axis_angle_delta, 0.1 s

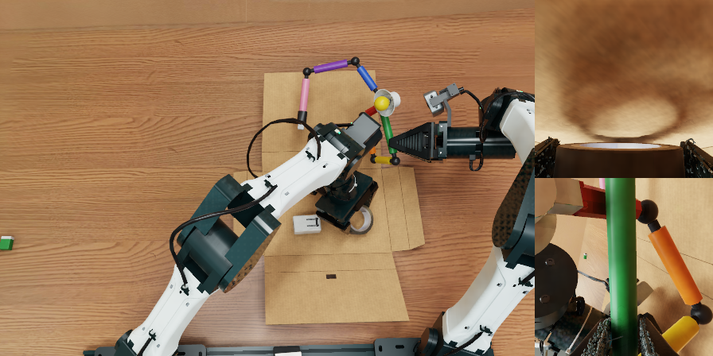R 372 -208 134, 18 93 -33, 27 -37 -89, 13. L 264 -139 26, -30 -35 -89, 76 -65 0, 61. Camera 20 33 895, 36 0 -93, -3 -100 -1

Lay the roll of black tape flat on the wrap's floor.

right position: 0.0 0.0 0.0; gripper: 0.0
left position: 0.0 -0.1 0.4; rotation: -0.76 -0.65 0.01 0.5; gripper: 2.0
